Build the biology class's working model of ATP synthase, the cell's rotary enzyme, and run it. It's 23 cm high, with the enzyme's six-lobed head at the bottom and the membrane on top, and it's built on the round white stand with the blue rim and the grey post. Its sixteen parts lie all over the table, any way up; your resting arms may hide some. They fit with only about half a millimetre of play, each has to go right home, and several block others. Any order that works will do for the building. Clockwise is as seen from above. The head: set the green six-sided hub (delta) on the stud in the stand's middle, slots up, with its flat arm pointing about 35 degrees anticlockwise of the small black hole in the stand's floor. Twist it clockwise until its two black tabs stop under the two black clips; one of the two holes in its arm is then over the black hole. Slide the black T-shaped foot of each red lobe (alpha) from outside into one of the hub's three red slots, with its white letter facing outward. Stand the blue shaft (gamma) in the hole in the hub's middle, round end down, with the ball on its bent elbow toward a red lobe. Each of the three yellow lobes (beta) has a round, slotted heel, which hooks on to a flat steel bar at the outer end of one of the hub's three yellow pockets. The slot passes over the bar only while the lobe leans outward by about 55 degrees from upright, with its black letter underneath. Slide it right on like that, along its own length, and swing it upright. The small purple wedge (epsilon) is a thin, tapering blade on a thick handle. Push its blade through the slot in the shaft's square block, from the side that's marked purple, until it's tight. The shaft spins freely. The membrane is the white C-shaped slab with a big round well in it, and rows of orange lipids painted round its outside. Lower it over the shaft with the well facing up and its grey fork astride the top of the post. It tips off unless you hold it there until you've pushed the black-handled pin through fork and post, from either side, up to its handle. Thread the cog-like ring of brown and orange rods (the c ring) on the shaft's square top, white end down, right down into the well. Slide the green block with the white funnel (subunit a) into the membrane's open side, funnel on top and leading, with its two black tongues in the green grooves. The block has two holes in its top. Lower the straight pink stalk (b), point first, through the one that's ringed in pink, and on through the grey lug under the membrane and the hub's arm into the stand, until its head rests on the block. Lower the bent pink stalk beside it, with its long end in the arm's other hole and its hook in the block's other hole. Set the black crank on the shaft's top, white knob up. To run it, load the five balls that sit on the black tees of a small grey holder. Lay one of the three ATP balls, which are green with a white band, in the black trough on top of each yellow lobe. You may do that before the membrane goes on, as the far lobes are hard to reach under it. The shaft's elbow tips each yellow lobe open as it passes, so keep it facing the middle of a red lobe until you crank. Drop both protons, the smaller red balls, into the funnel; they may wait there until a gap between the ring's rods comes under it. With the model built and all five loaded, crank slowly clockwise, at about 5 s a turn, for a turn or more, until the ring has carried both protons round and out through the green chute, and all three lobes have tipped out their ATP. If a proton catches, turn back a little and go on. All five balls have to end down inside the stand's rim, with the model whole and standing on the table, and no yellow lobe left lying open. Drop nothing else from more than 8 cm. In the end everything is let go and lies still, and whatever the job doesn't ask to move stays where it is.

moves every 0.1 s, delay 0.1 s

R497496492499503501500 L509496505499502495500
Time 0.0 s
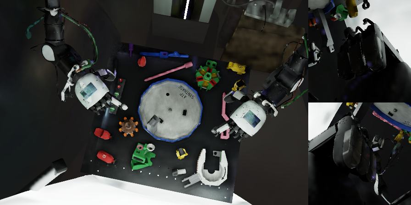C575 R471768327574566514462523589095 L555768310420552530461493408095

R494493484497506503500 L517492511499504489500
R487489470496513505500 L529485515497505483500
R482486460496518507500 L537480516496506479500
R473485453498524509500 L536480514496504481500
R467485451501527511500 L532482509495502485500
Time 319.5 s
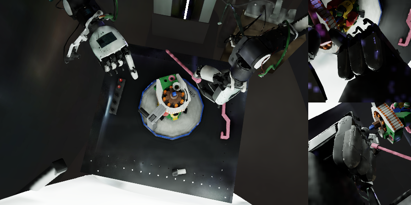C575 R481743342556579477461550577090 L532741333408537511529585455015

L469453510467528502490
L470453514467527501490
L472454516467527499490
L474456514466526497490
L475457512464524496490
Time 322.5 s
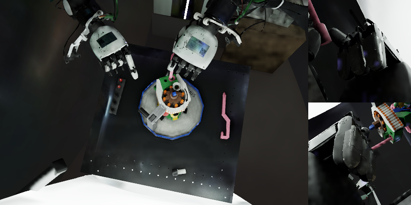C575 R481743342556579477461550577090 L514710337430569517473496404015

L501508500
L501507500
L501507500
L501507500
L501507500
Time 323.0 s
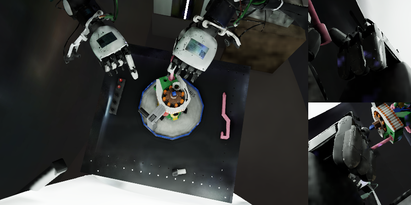C575 R481743342556579477461550577090 L514713337430570516473496404015

L501507500
L501508500
L501507500
L501507500
L501507500
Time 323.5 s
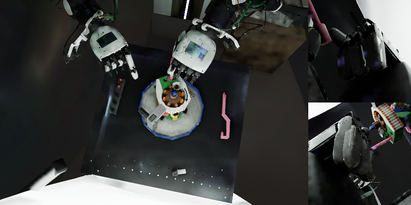C575 R481743342556579477461550577090 L514717337430569517473496404015

L501506500
L501506500
L501507500
L501507500
L501504500
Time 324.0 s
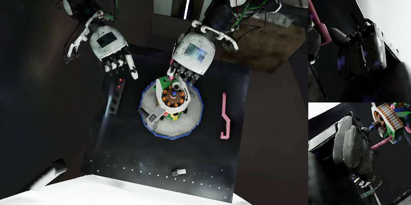C575 R481743342556579477461550577090 L514719337430569517473496404015

L501502500
hold
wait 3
L501510500
L501520500
L501527501
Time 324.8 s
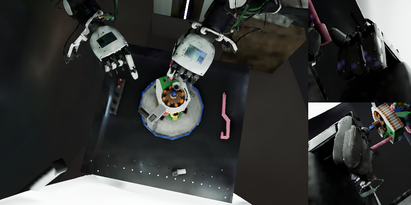C575 R481743342556579477461550577090 L514722337429569516473496404015

L501529501
L503536502501500497490
L507545503503500494490
L510543505506499492490
L513549506509499490490
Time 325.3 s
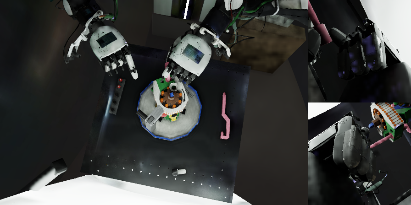C575 R481743342556579477461550577090 L510723336423562512472483405015

L514555506510498489490
L515559506511498488490
L517559507512497486490
L519561508514497485490
L520564508515497485490
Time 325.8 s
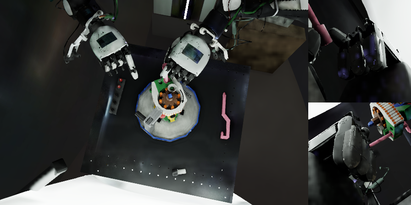C575 R481743342556579477461550577090 L508724336420559509472477407015

L520567509516497485490
L521567510517496484490
L522567511520496484490
L522567512522495484490
L522566511522496484490
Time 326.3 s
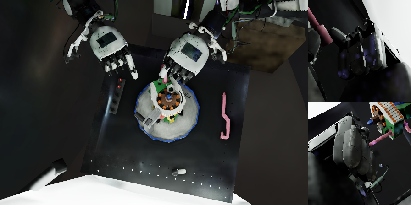C575 R481743342556579477461550577090 L507724335420559506472471409016

L522566511522496484490
L522566511522496485490
L522566511522496485490
L522566512522496484490
L522566512523496484490
L522566512523496485490
L522566512523496484490
L522566512523496485490
L522566513523496485490
L500500500500500500490
hold
L502506500
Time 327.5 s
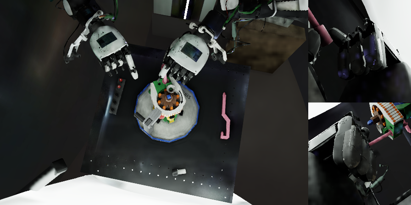C575 R481743342556579477461550577090 L508724335420559506472471409016

L503507500502499498490
L503507500502499498490
L504507500505499495507
L504506500507499492500
L504505500509498492500
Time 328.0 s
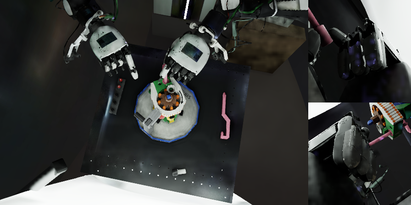C575 R481743342556579477461550577090 L509724335422563507471474408016

L503505501510497492500
L503504501510497492500
L500498500508498494500
L499495500507499495500
L499495500507498494500
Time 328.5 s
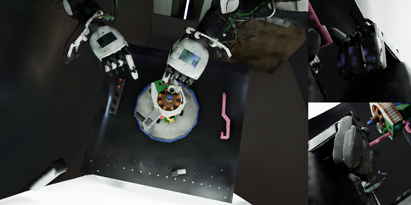C575 R481743342556579477461550577090 L511727335431571514472491404015

L499496500504499497500
L497496500
L498497500
L499498501
L498498501
L499498500
L499498500
hold
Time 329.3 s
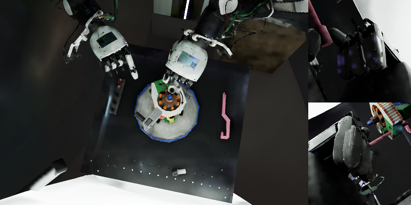C575 R481743342556579477461550577090 L511726335433573516474497404015

hold
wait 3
L499503501
L499506501
L500508501
L501510500
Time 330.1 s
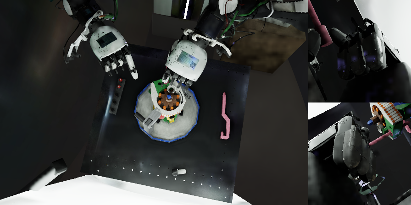C575 R481743342556579477461550577090 L511726335432572516474497404015

L501510500
L501510500
L501509500
L502510500
L502509500
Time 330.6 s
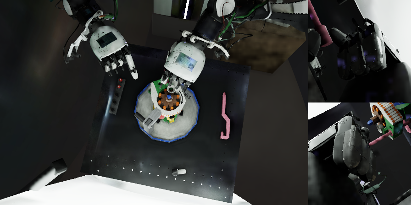C575 R481743342556579477461550577090 L510729335433572516473496404015

L502510500
L502510500
L502510501
L502510500
L502510500
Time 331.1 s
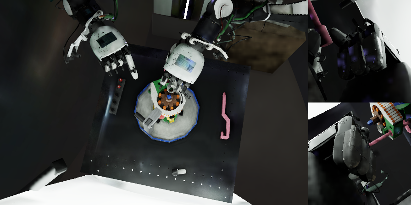C575 R481743342556579477461550577090 L510733335433572516473496404015

L502509500
L502508500
L502509500
L502509500
L502509500
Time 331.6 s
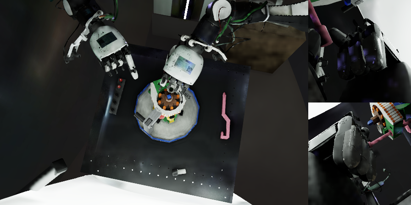C575 R481743342556579477461550577090 L510736335433572516473496404015

L502509500
L503509500
L503509500
L502510500
L502509500
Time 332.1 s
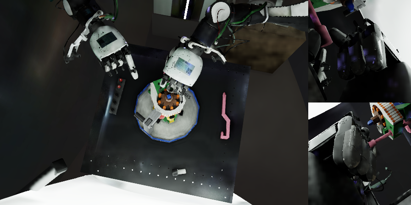C575 R481743342556579477461550577090 L510739335432572516473496404015

L502509500
L502509500
L503508500
L503509500
L502510500
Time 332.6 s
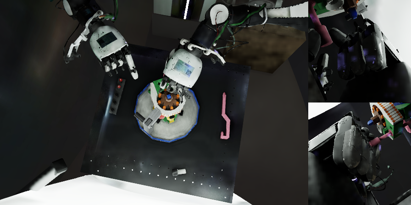C575 R481743342556579477461550577090 L510741335432572516473496404015

L502509500
L502509500
L503509500
L503509500
L503506499
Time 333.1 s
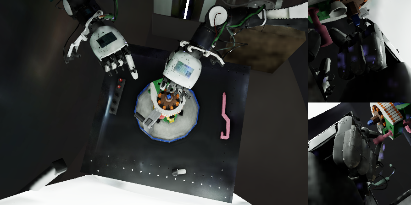C575 R481743342556579477461550577090 L510745335432572516473496404015

L503504499
L503504500
L502503500
L503503499
L502503500
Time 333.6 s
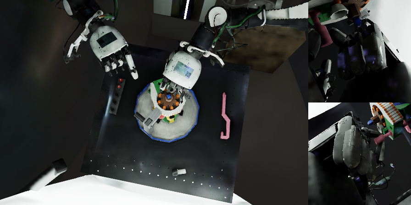C575 R481743342556579477461550577090 L510745335433572516473496404015

L502502500
L501502500
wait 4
L500501501499500500500
L500502501498500500500
L500504502
L500505501
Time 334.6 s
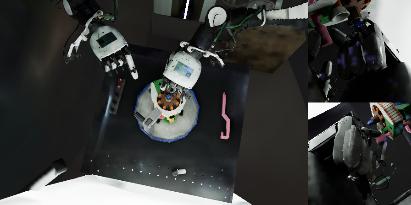C575 R481743342556579477461550577090 L510746335433572515473495404015

L500506501
L500507501
L500507501
L500507500
L500506500
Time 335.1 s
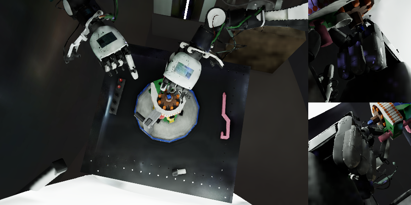C575 R481743342556579477461550577090 L510749335432572515473495404015

L501505500
L501504500
L500500500
hold
hold
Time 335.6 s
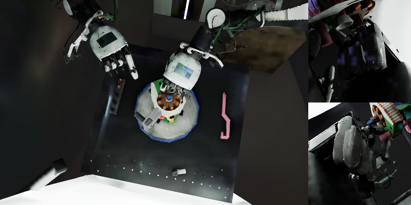C575 R481743342556579477461550577090 L510749335433572515473495404015

hold
hold
L500500500500500501514
L500500500500500501513
L500501500500500500508
L500500500499500500506
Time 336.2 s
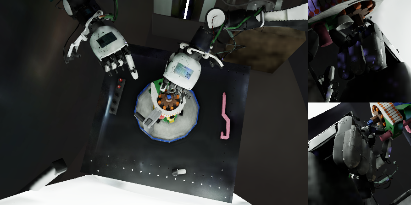C575 R481743342556579477461550577090 L510749336432572515473495404018

L500500500499500500505
hold
hold
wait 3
L500495500
L500490500
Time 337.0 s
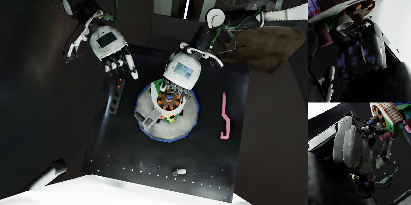C575 R481743342556579477461550577090 L510749336432572514473494404019

L500482501
L500476502
L498480501
L497488499499501503500
L499495498
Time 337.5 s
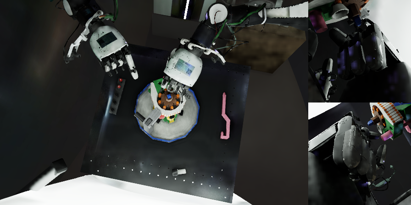C575 R481743342556579477461550577090 L510744337433573515473496404020

L499496498
L499496498
L499496498
L499497499
L499497499
L500498499
hold
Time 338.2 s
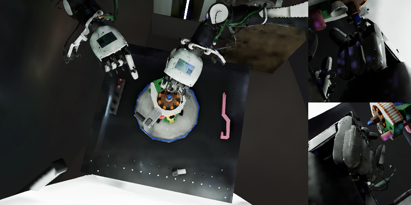C575 R481743342556579477461550577090 L510744336433572515473495404020

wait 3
L501494499499500500505
L503488498498500499505
L514485491491500497505
L525486484485500495500
L544497475477501487500
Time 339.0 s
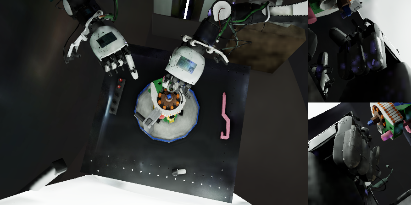C575 R481743342556579477461550577090 L513739334435575510471487405021

L557507470473501479500
L562525471475502471500
L560536473478503466500
L554547477483506463500
L549553480487507462500
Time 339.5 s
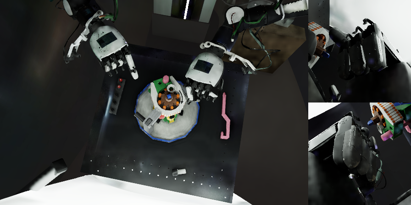C575 R481743342556579477461550577090 L538747319475593472450463422022

L545559484490509462500
L541562487492511463500
L535566494496512466500
L532567498499512468500
L524556502501510476500
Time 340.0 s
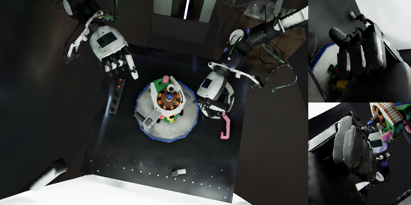C575 R481743342556579477461550577090 L556771313520588458424486436022

L517544504501507483500
L508524503501504491500
L502511502501502497500
L500504501
hold
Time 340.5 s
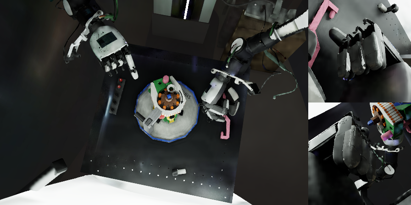C575 R481743342556579477461550577090 L562784313533583456418503443022

hold
L500502501
hold
hold
hold
hold
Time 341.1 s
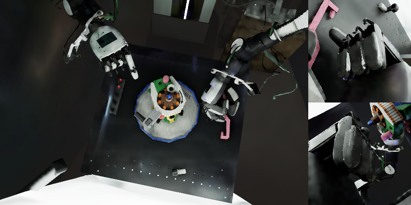C575 R481743342556579477461550577090 L562785313533583456418503443022

hold
L500505500
L501510500
L501509500
L501509500499500500500
L500508500
L501509501
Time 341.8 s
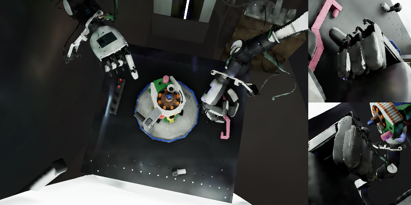C575 R481743342556579477461550577090 L563788313533583455418502443022

L500507501
L500506500
L500505500
L500504500
L500505500500500500486
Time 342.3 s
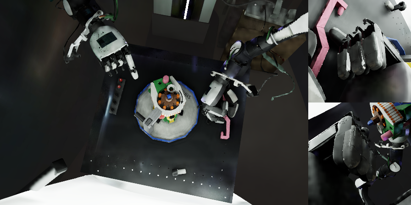C575 R481743342556579477461550577090 L563791313533583455418502443022

L500507500500499500486
L500506500501499500481
L499505502501500501486
L499503502502501501494
L499503502502500500494
